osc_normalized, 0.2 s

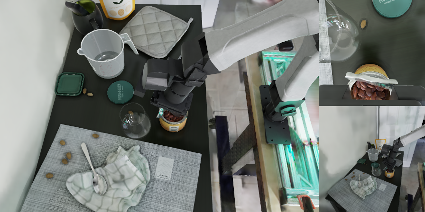R 294 34 62, 25 -7 -97, -21 -98 2, 19. Camera 325 349 703, 4 -46 -89, -100 -8 0

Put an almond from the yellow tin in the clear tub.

[0.009, 0.006, -0.038, -0.003, 0.024, 0.004, 0.48]
